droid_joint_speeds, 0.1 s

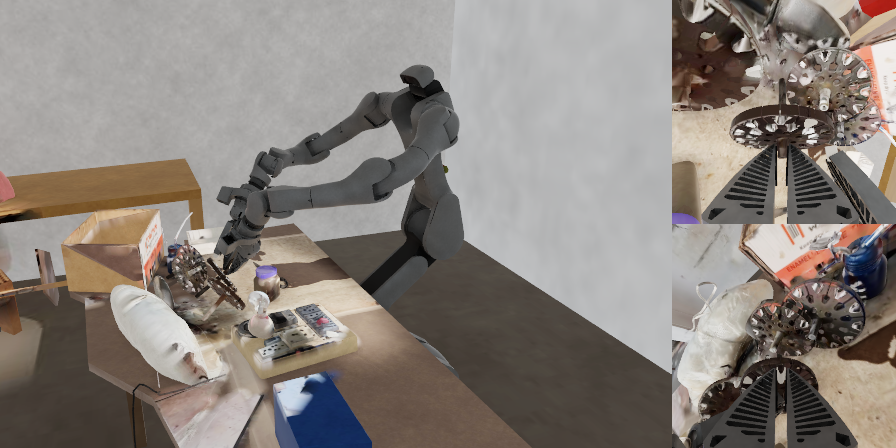R joints -28 -40 -54 -100 126 -7 -56, 533 -39 128, 60 31 -73, -31 -75 -58, 11. L joints 7 31 71 -57 -155 37 46, 514 18 84, 24 -53 -81, 43 -70 58, 13. Base. Camera 824 1754 868, -34 -88 -34, -93 36 0

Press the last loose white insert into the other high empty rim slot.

[0.30, -0.13, -0.41, 0.04, 0.18, 0.19, 0.17, 0.94, 0.00, 0.00, 0.00, 0.00, 0.00, 0.00, 0.00, 1.00, 0.000, 0.000, 0.00]
